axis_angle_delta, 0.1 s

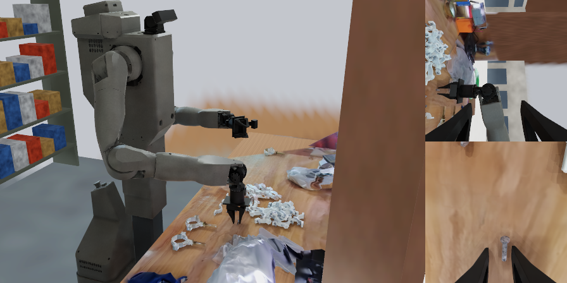R 562 -254 15, 2 0 -100, 99 11 1, 22. L 484 141 257, 68 -73 0, -1 0 100, 49. Camera 971 -1650 883, -32 88 -34, 94 34 0

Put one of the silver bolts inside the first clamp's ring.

right position: 0.1 0.7 0.1; rotation: 0.63 0.74 0.25 0.9; gripper: 2.0
left position: 0.0 0.0 0.0; rotation: 0.89 -0.34 -0.31 0.1; gripper: 5.0
